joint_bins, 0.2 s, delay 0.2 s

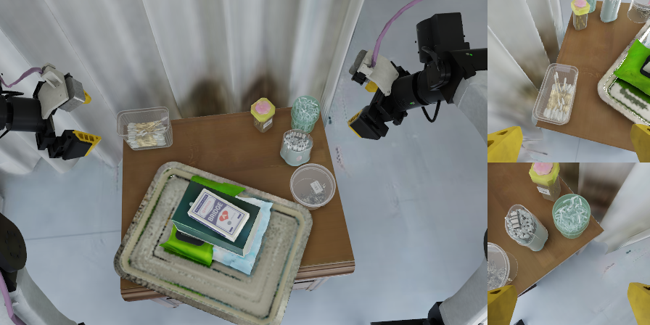R joints 1 106 91 -54 -30 -51, 423 -222 168, 31 50 -81, 84 -54 -1, 86. L joints 16 118 108 -78 50 89, 418 296 194, 23 -74 -64, -96 -28 -2, 86. Camera 16 26 847, 41 -1 -91, -7 -100 -2

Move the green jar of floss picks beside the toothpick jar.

129 172 183 96 120 94 232 121 87 90 148 98 76 234
